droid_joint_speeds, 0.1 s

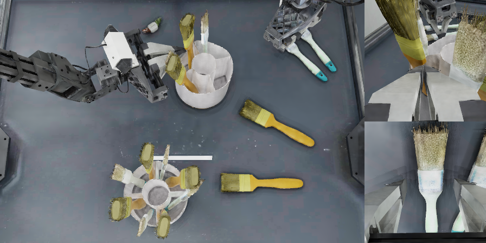R joints -56 20 22 -2 56 -2, 283 -266 20, -12 -11 -99, 65 -76 0, 47. L joints 23 25 40 0 -58 0, 204 3 110, 41 -90 -12, -91 -42 1, 0. Camera -148 -4 822, 28 0 -96, -1 -100 0

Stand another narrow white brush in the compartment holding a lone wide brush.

[0.01, 0.04, 0.00, 0.00, -0.04, 0.01, 0.25, 0.00, 0.00, 0.00, 0.00, 0.00, 0.00, 1.00]
